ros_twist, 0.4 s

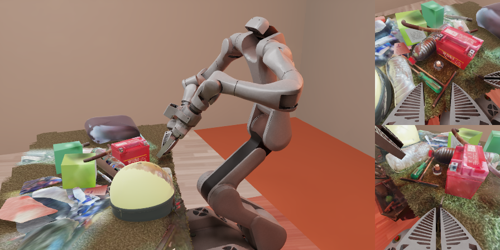R 465 -18 36, 59 40 -70, 56 -83 0, 7. L 530 161 120, 48 -32 -82, -56 -83 -1, 64. Camera 982 1680 816, -33 -88 -34, -94 35 0

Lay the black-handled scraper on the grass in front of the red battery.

right_twist: {linear: {x: 0.012, y: -0.173, z: 0.008}, angular: {x: 0.00, y: 0.00, z: 0.00}}
right_gripper: {position: 0.002}
left_twist: {linear: {x: 0.000, y: 0.000, z: 0.000}, angular: {x: 0.00, y: 0.00, z: 0.00}}
left_gripper: {position: 0.065}
